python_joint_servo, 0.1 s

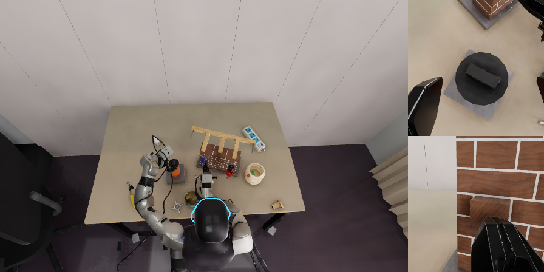R joints -53 -5 72 49 43 -34 -50, 408 17 94, 99 9 13, 9 -100 1, 0. L joints -80 63 -38 25 -22 53 -77, 364 193 197, 38 -52 -77, -80 -60 1, 81. Camera -128 33 1189, 56 0 -83, 4 -100 3
right.servo_j([-0.921, -0.081, 1.260, 0.849, 0.759, -0.597, -0.877])
right.gripper.move(0.000)
left.servo_j([-1.404, 1.092, -0.656, 0.428, -0.390, 0.929, -1.343])
left.gripper.move(0.081)

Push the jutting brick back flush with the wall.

right.servo_j([-0.948, -0.048, 1.232, 0.938, 0.782, -0.626, -0.814])
left.servo_j([-1.406, 1.096, -0.647, 0.433, -0.390, 0.928, -1.343])
